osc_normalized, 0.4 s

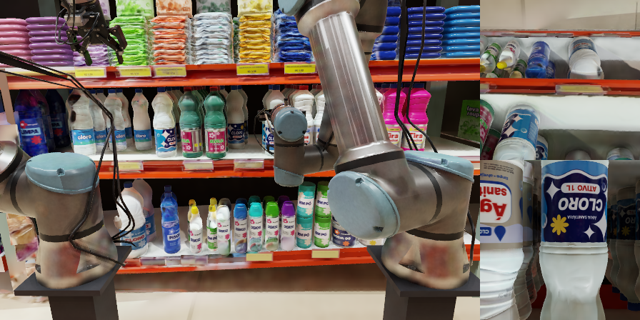R 465 -104 170, 100 0 0, 0 100 0, 78. L 374 409 329, 50 -1 -87, -1 100 -2, 87. Camera -566 -7 270, 97 3 -24, 3 -100 -2

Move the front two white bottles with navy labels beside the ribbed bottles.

done
